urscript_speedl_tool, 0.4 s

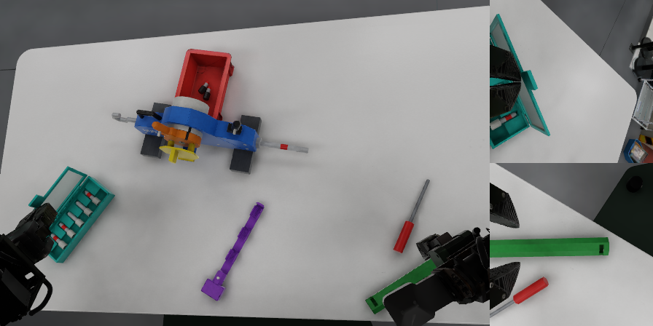R 164 806 8, -5 100 -3, -51 0 86, 45. L -551 770 122, -32 76 56, 87 0 49, 2. Camera 862, -19 95 24, 98 20 0

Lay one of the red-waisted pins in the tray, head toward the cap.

speedl(in_tool([0.000, 0.000, 0.000, 0.00, 0.00, 0.00]), a=5) # right
rq_move(132) # right
speedl(in_tool([-0.061, 0.013, -0.019, -0.01, -0.84, -0.07]), a=5) # left
rq_move(202) # left
